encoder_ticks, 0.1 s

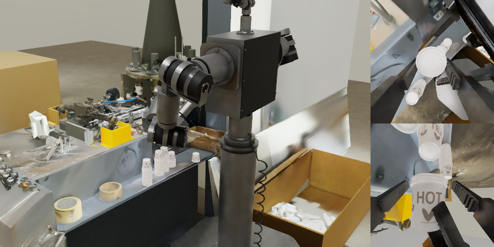R joints -24 108 110 41 -93 -19 -149, 414 52 188, 27 71 -64, -94 35 -1, 65. L joints -106 -105 151 -91 0 83 -13, 414 56 218, 32 -37 -87, -77 -64 0, 37. Camera -758 1444 939, 55 -76 -34, -81 -59 0
1780,3276,3294,2510,987,1827,357,65,839,851,3767,1018,2043,2990,1895,37

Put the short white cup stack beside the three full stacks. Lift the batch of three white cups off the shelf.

1780,3271,3295,2511,989,1824,359,66,839,851,3767,1018,2043,2990,1895,35
